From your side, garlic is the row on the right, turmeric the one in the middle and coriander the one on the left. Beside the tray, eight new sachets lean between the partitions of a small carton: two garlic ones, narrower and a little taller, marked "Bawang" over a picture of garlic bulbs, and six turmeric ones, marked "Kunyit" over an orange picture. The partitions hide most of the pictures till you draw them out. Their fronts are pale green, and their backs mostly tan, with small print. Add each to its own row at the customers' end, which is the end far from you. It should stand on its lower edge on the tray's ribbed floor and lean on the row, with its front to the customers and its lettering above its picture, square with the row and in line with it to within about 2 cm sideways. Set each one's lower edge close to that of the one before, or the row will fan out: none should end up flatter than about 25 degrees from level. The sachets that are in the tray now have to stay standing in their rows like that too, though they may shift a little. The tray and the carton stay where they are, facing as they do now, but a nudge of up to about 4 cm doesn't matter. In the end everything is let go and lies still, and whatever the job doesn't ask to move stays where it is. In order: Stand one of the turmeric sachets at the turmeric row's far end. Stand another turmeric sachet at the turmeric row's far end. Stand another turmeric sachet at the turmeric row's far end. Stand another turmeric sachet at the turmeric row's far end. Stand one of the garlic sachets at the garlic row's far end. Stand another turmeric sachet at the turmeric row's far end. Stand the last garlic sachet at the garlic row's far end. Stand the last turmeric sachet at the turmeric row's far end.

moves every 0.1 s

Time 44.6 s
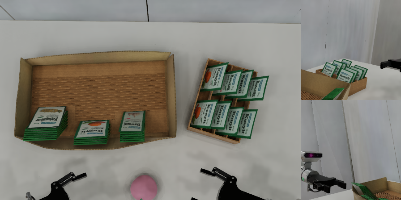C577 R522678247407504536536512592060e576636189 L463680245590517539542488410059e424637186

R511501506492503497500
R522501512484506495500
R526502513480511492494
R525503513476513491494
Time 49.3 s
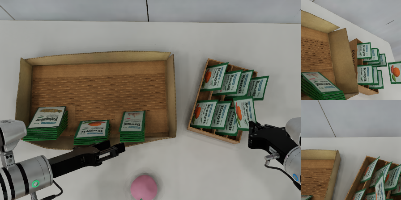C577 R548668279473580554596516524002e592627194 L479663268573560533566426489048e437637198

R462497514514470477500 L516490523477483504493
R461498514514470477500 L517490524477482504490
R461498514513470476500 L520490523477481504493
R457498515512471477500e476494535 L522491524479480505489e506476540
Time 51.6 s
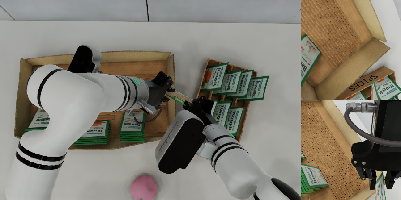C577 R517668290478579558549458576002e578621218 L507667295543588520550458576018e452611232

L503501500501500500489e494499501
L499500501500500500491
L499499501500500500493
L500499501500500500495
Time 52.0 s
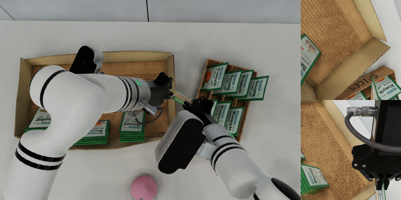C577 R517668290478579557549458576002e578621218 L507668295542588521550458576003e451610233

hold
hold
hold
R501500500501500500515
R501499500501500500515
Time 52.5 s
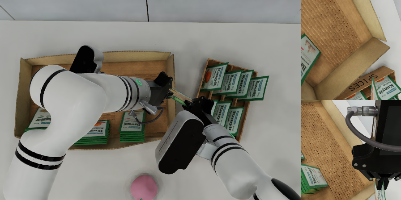C577 R517668290478578558549458576009e578621218 L507667295542588521550458576002e451610233

R501499499500501500511
R500498498
R503487491
R506477483 Le492499502
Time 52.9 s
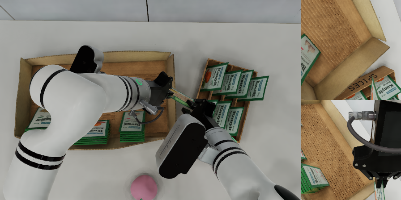C577 R518664287478578558550458576016e579622216 L508667295543588520550458576002e450610233

R523486478496510509507 L488499495503505503500e483504499
R537499475492521517507 L473499490506509506500
R544513477488529521500 L466502486511522516500
R538518481487532525500 L465503486516533524500
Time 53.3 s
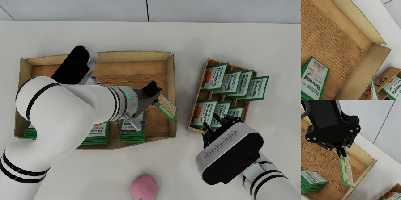C577 R531664278476578557580483557022e585627204 L498667291534591523574459553002e443612232

R532519483486532526500 L469501488516537526500
R529519483486531526500 L470502489513537526500
R529518484486532526500e491515458 L472500490510538527500
R530520484485532526500e490512462 L473500491509538528500
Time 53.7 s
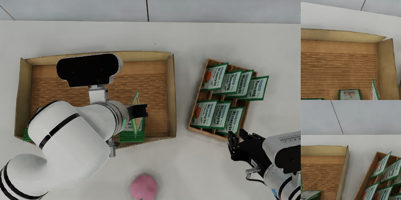C577 R544670273472579555596525513022e584633187 L486667287512595528599488495002e439610234

R528528486484531525500 L476499492506538528500
R529534489485531524500 L476500492504538528500
R514534499490520515500 L477500492501539528500
R500532508495508507500e497501498 L476502491498539529500
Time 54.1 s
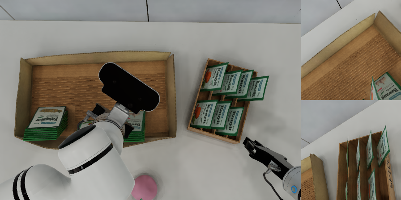C577 R552684270469579552584549475022e579636178 L476668283491594532576528441002e438605236

R494516508499502503500e506498502 L476506492496537529500
R501504503 L475510492494537530500
R502499501 L478520494491536529500
L481528497489535529500
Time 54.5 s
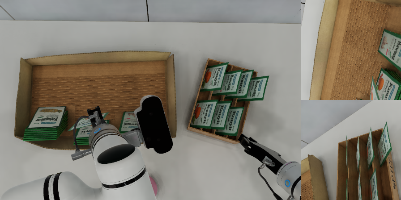C577 R552686272469579553583550474022e581636178 L465674281468588535516541410002e441602238

Re511496499 L492533499493520516500e514513494
Re512495499 L500532502499505503500e508518491
R504499500 L500521500
R502500500 L501508498
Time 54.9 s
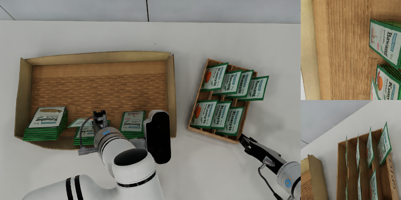C577 R552686272469579553583550474022e583635178 L464683282465586536503539408002e444606236

L501502499
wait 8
R497507505 L500508501
R494515510 L500517503499500500500
R489520514 L499523503
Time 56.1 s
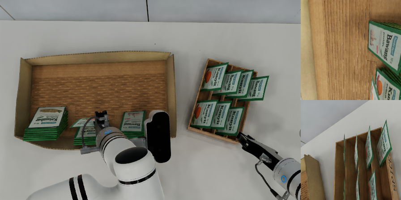C577 R551691274469579552583550474022e582635180 L464688282465587535503539408002e445608235

R487522516 L500523503498500500500
R489518514500500501494e499499512 L501520503
R490513511500500501494e503498511 L501515503
R497506508501499499489 L502507502500501500507
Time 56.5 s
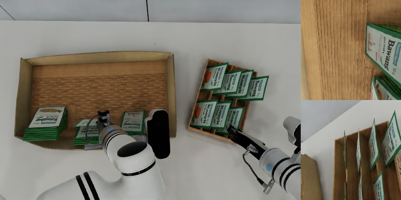C577 R547698279468579552582550474016e581635184 L464696283465587534503537407002e448610234

R499502504501499499491 L501503501500500500507
R500500502501500500492 L500501501500500500506
R500500501500500500495
R500500500500500500495
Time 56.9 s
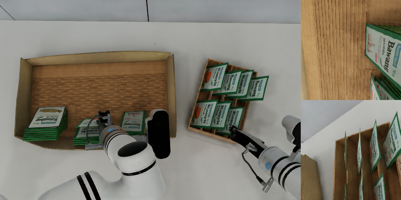C577 R547698280468579553583550474002e581635184 L464696283465587534503537407007e448610233

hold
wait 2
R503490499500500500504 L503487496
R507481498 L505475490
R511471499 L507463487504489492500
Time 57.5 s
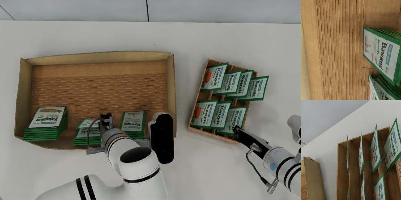C577 R549693279468579553582550474002e584634184 L467689280467588534506538408007e446609234

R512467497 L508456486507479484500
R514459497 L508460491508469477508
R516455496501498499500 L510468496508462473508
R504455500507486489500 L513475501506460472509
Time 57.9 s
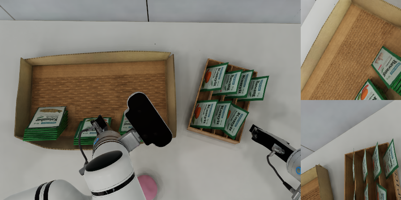C577 R554676278468579553585549478000e590630187 L473674278484593532561535429014e438608235

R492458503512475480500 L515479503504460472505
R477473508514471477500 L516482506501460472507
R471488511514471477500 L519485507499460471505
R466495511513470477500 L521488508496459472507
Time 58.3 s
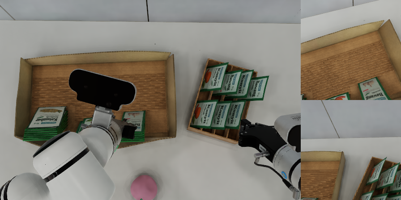C577 R544668280472579554596518523000e594624196 L481666281506595530598500480022e437611232

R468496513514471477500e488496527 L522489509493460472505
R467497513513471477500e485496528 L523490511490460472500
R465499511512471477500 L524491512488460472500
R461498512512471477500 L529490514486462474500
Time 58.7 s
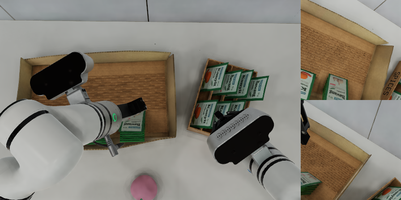C577 R531668285476579556576479562000e589621208 L490661286528593525583464542026e441613231

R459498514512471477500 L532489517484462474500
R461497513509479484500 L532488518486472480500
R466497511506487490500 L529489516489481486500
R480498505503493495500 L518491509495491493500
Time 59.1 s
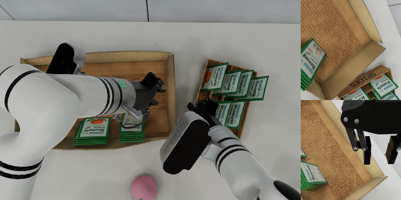C577 R518668289478579558550458576000e582618219 L502657292542588521551458575026e447610234

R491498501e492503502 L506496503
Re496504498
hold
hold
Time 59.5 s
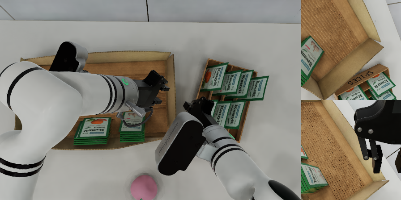C577 R517668289478578558549457576000e581618219 L503656292542588521550458576026e448609234

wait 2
R503489492500500500514
R507478484500500500509
R524485480496511509519
R540498479492522518513
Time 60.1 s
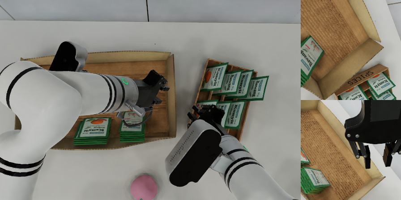C577 R522662283476578558561465571017e584619215 L503656292542588521550458576026e448609234

R545513482488529522509
R539518487487531525500
R534519489486532526500e501525452
R531518488486532526500e493523456
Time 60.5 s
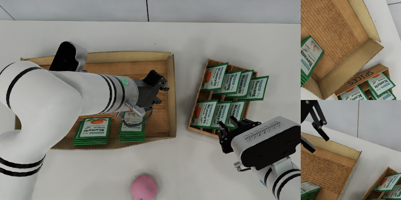C577 R539667278474578556593504537022e589628197 L503656292543588521550458576026e448609234

R528520487485531526500
R529520488485531526500
R530527493485532525500
R529534496485531524500
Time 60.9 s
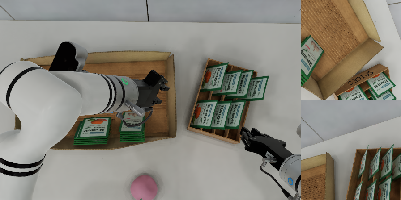C577 R552677275470579554590542488022e585633185 L503656292543588521550458576026e448609234

R514534503490519516500
R499530510496508507500
R493515509499503503500
R496503504
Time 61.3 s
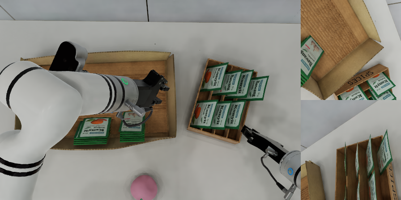C577 R554687277469579552583550474022e581635183 L503656292543588521550458576026e448609234

R499499502
hold
hold
R497507506
R494514511
